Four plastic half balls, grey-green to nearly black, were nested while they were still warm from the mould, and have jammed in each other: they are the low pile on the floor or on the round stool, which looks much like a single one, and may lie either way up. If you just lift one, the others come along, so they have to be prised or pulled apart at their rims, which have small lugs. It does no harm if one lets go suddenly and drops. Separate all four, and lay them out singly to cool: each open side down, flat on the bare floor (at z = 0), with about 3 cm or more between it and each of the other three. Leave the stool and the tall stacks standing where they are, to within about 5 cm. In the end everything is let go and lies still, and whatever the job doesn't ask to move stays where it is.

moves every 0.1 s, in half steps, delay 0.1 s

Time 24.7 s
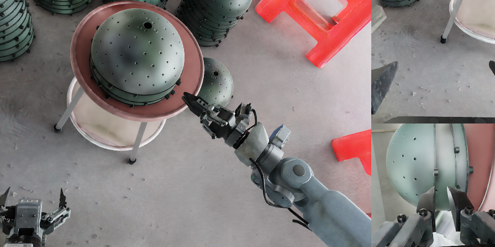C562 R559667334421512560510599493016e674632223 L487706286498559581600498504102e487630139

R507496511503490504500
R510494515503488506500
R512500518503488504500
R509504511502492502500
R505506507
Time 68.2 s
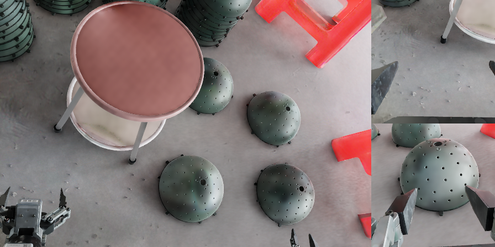C562 R674728266520547586597500477059e638618154 L487706286498559581600498504102e487630139

hold
hold
hold
hold
hold
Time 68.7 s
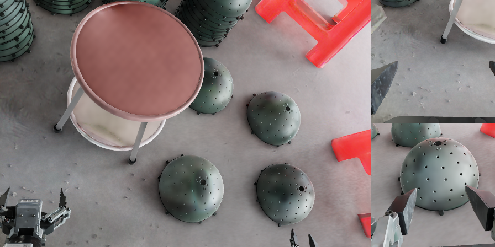C562 R674728266520547586597500477059e639618155 L487706286498559581600498504102e487630139

hold
hold
hold
hold
hold
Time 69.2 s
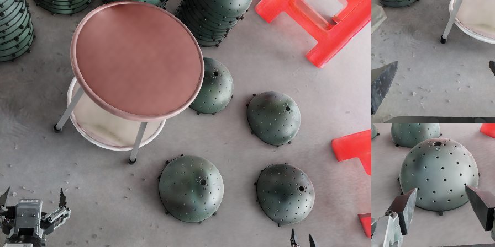C562 R674728266520547586597500477059e639618155 L487706286498559581600498504102e487630139

hold
hold
hold
hold
hold
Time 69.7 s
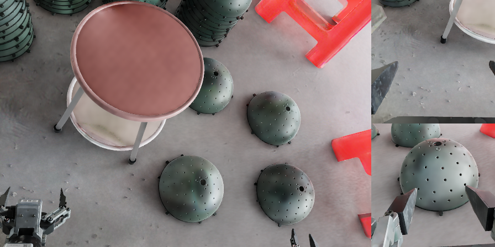C562 R674728266520547586597500477059e639618155 L487706286498559581600498504102e487630139

done
